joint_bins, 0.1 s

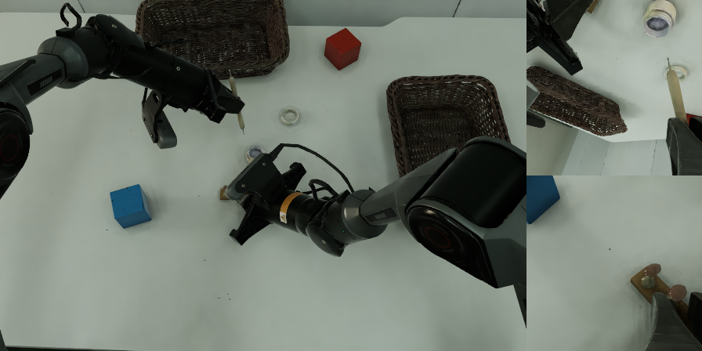R joints 48 132 -56 -2 -32 -3, 327 62 25, 49 60 -63, 78 -63 0, 19. L joints -11 124 -86 -55 52 -102, 433 77 138, 11 -69 -72, 83 46 -31, 8. Camera 0 6 751, 45 3 -90, 2 -100 -3

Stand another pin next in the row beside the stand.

128 128 128 127 129 128 52 128 128 128 128 128 128 0
